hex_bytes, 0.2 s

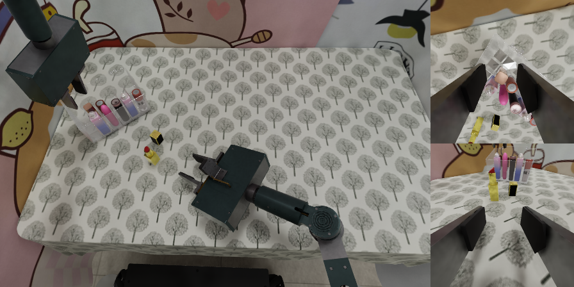R -64 483 194, -77 42 48, 53 0 85, 45. L -336 415 347, -21 98 4, 21 1 98, 37. Camera 527, -2 88 47, 100 2 0

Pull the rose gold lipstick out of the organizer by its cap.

8008008008008008007047FA80183380080080087E
